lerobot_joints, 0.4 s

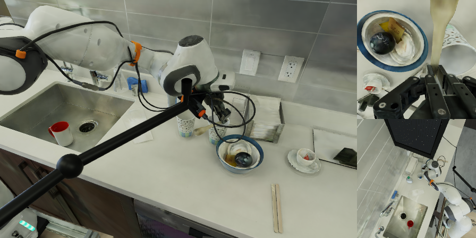R joints -40 30 -10 -92 2 145 -3, 510 -594 159, 20 -33 -92, 72 68 -9, 10. Camera -161 -637 722, 72 23 -65, 30 -95 -1
{"j1.pos": -39.7, "j2.pos": 29.8, "j3.pos": -10.5, "j4.pos": -92.4, "j5.pos": 1.8, "j6.pos": 145.0, "j7.pos": -2.6, "grip.pos": 12}

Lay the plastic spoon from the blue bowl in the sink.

{"j1.pos": -35.3, "j2.pos": 19.0, "j3.pos": -10.0, "j4.pos": -107.8, "j5.pos": -2.1, "j6.pos": 147.8, "j7.pos": -1.4, "grip.pos": 0}
